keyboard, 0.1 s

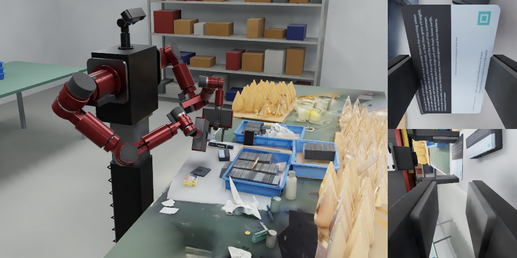R 60 704 1820, 27 43 86, -13 90 -41, 22. L 109 748 1909, -8 96 -28, -98 -2 21, 53. Camera 869, 0 34 94, 100 0 0

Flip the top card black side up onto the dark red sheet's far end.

R> x1 L> a6 r5 s5 k2 e1 x4
